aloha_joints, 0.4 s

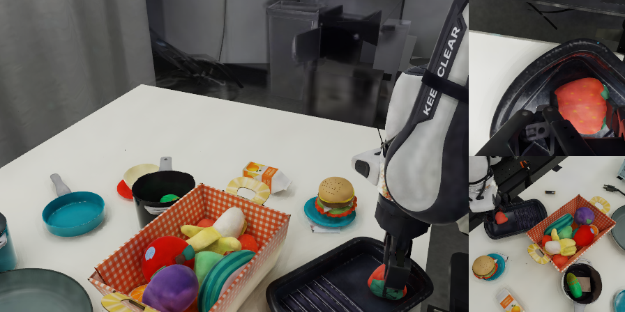R joints -36 16 3 -163 3 178 -44, 280 -185 22, -3 2 -100, -14 99 3, 46. Camera 298 379 556, 35 -78 -52, -91 -40 0
[-0.634, 0.273, 0.061, -2.837, 0.054, 3.099, -0.761, 0.53]

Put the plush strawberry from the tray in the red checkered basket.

[-0.633, 0.260, 0.062, -2.840, 0.056, 3.090, -0.761, 0.07]
